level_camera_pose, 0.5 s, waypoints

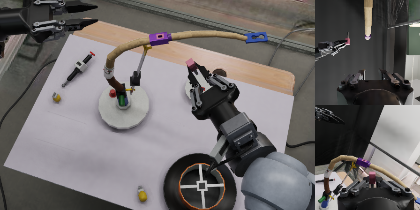R 72 584 331, -33 32 89, 83 -35 44, 14. L -127 518 411, 99 -1 12, -12 2 99, 32. Camera 983, 0 92 39, 100 0 0
R518646333467532589583465544014 L468630353599499512488502599032

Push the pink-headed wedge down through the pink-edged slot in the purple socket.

R502636350489520597598485514000 L468630353599499512488502599033
